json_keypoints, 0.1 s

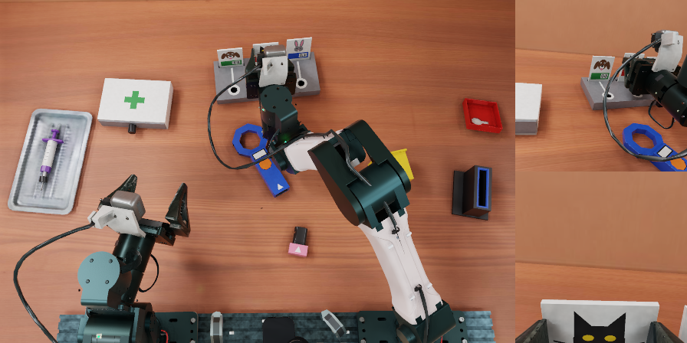R 559 14 83, 99 10 -4, 10 -100 -1, 53. L 237 205 179, 96 -25 -8, -23 -95 21, 96. Camera 22 29 897, 32 1 -95, -1 -100 -1
{"right": {"points": [439.4, 2.5, 88.3, 555.1, 50.8, 83.4, 562.3, -22.2, 82.8]}, "left": {"points": [121.3, 235.1, 188.6, 223.4, 149.6, 190.6, 250.4, 259.5, 166.8]}}

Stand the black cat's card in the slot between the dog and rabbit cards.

{"right": {"points": [441.1, 5.2, 81.9, 557.0, 51.0, 75.3, 563.7, -17.1, 75.4]}, "left": {"points": [121.3, 235.1, 188.6, 223.4, 149.6, 190.7, 250.4, 259.4, 167.0]}}
